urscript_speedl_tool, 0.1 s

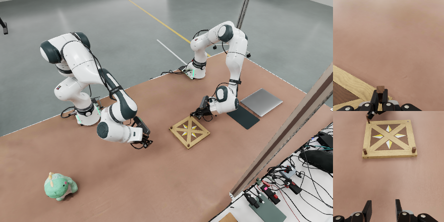R -98 914 589, 49 79 37, 60 1 -80, 38. L 205 1055 911, -71 64 29, 38 1 93, 10. Camera 1104, 0 75 67, 100 -1 0

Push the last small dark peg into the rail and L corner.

speedl(in_tool([0.000, 0.000, 0.000, 0.00, 0.00, 0.00]), a=5) # right
rq_move(146) # right
speedl(in_tool([-0.006, 0.001, 0.006, 0.00, 0.00, 0.00]), a=5) # left
rq_move(255) # left
